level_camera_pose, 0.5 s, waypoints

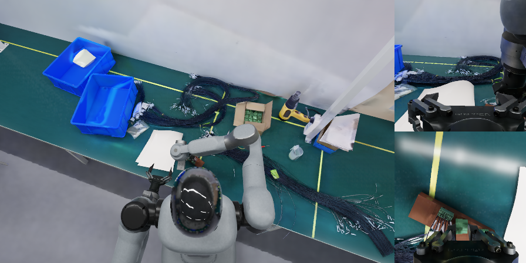R -67 1368 521, 11 96 25, -98 7 16, 20. L -209 1230 430, 20 24 95, 98 -1 -21, 102. Camera 1398, -1 89 46, 100 1 0
R483842380511596525402507516020 L448807358520524595598499479102

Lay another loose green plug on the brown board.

R483839380511596524402507516035
